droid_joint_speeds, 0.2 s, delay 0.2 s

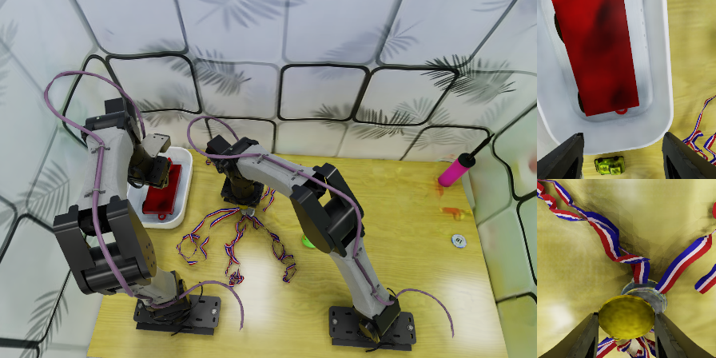R joints 49 131 103 -61 0 58, 289 104 42, 1 2 -100, -15 -99 -2, 35. L joints 20 88 72 -68 4 28, 276 319 159, 12 -3 -99, -14 -99 1, 51. Camera -96 20 879, 49 2 -87, 7 -100 2

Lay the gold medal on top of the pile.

[0.00, -0.01, -0.01, 0.00, -0.01, -0.02, 0.67, 0.00, 0.00, 0.00, 0.00, 0.00, 0.00, 0.42]
